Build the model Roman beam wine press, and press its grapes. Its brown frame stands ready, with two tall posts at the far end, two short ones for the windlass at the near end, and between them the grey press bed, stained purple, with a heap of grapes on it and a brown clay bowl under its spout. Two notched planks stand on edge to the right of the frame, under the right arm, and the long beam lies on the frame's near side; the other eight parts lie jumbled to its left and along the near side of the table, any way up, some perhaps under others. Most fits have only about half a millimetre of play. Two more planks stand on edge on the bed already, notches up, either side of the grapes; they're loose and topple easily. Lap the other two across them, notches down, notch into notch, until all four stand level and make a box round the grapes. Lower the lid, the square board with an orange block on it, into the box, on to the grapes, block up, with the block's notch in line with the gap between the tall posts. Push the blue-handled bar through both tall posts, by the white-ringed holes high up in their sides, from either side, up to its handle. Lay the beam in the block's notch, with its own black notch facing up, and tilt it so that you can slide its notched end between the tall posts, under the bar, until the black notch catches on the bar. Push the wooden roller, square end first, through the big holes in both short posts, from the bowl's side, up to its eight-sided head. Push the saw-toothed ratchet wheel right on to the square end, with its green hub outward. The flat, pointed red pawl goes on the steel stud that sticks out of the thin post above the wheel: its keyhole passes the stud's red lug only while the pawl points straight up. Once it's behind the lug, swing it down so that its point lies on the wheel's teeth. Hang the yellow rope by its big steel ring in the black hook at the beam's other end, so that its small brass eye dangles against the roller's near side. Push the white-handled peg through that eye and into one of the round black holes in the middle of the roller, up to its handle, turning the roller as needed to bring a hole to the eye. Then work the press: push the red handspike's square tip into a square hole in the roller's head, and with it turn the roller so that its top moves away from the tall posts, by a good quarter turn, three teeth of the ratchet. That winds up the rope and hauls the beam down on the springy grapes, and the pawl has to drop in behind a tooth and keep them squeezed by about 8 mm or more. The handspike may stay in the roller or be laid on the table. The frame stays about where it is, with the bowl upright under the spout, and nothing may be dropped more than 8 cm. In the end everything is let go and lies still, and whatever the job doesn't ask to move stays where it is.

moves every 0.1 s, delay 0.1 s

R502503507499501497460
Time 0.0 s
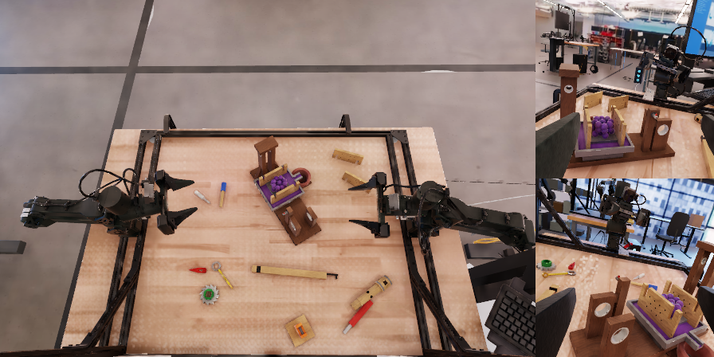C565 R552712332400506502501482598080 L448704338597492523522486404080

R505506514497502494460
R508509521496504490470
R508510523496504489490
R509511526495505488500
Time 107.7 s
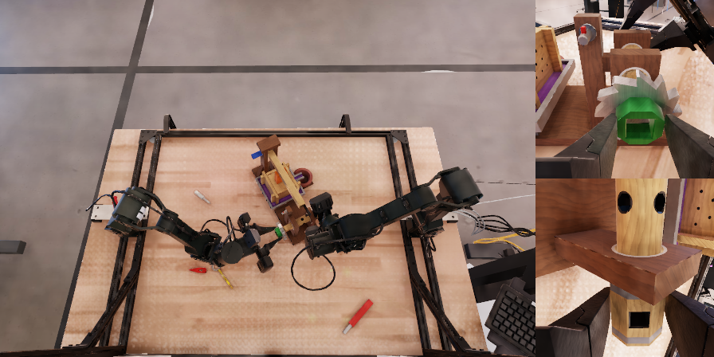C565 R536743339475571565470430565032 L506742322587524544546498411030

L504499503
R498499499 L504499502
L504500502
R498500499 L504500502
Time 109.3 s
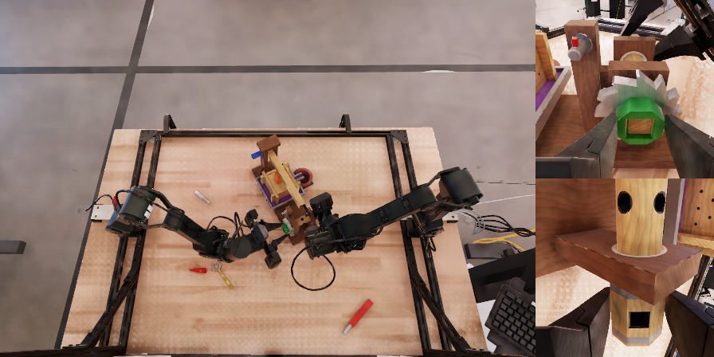C565 R536743339475572565470430565032 L512742325586524544546497411030

R498500499 L504499503
L504499502
R499500498 L503499501
hold
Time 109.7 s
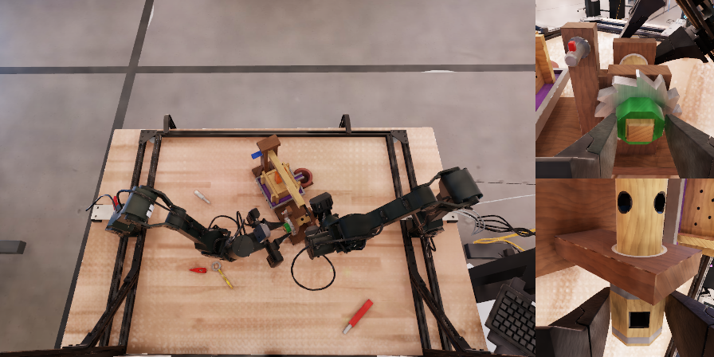C565 R536743339475571566470430565032 L513742326586524544546497411030

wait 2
R498499498
R498499499
hold
R498500499
hold
L501499501500500500514
L501500500500501500514
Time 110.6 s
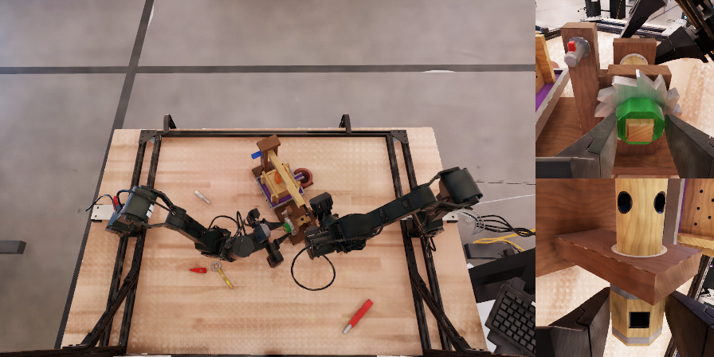C565 R536743339475571566470430565032 L513742326586524544546498411031

L501499501500500500511
hold
R499499498
hold
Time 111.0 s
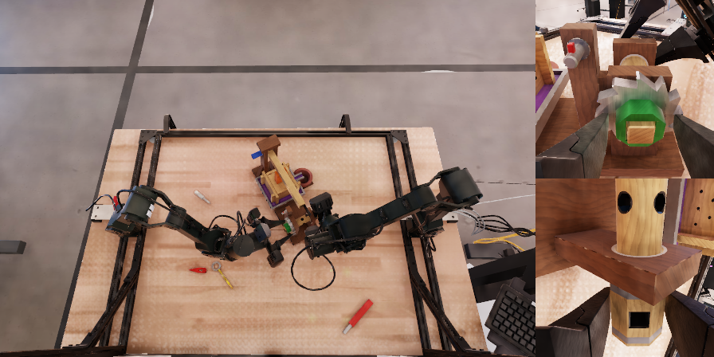C565 R536743339475571566470430565032 L513742326586524544546498411042

R499500498
R498499499
R498499499
hold
hold
R498499499
R498500499
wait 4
R498499499
R498499499
L491499496
L484496492
L479495487504502503500
R499500498 L479494484508505507500
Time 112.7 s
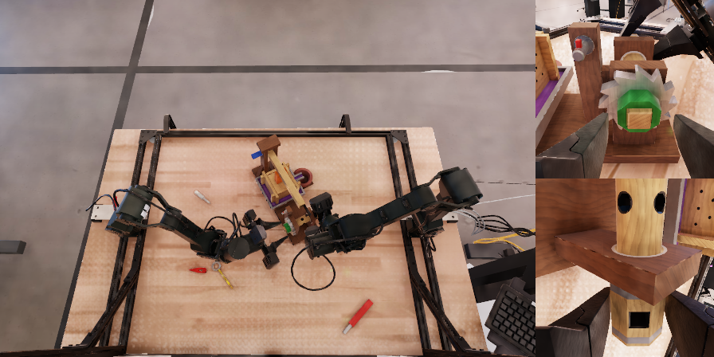C565 R536743339475571565470430565032 L508740323587525544545499411042

L486498484516510515500
L494502484522515520500
R498499499 L497502486526517522500
R498499499 L496502483526519523500
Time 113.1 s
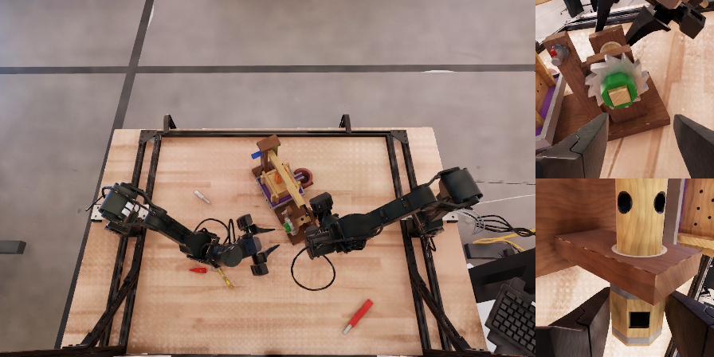C565 R536743339475571566470430565032 L504741316587536535523534409042

R498500499 L494502484526520522500
L492502486525521522500
L490503487525522521500
L489502487524523520500
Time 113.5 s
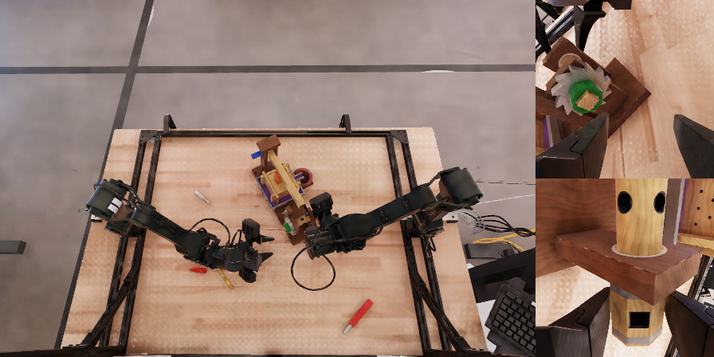C565 R536743339475571565470430565032 L501742310582552525482565426042

L486503487524524520500
L485503487523525520500
L483502488522526519500
R498499499 L482502488521527519500
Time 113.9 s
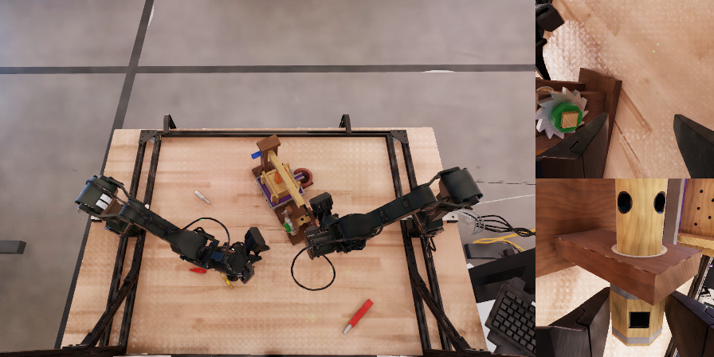C565 R536743339475571565470430565032 L494743304572567516442572461042

L480502489521528519500
L479503490520529518500
L476502490518530517500
R498500499 L474503491517530518500
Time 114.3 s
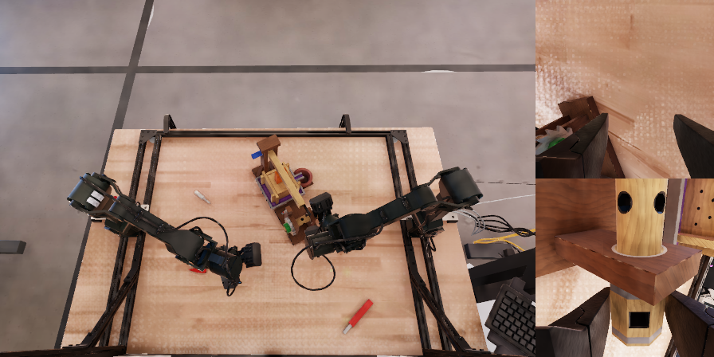C565 R536743339475572565470430565032 L485745300558581509419557509042

L473502492516532517500
L472503494515532517500
L470503493513533517500
L469503494513533517500
